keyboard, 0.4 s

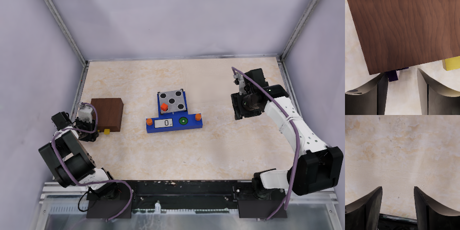R 256 797 442, -9 91 40, 98 0 21, 44. L -423 937 437, 13 77 62, 98 0 -21, 41. Camera 967, -4 87 49, 100 4 0

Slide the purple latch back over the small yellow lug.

L> d6 x1
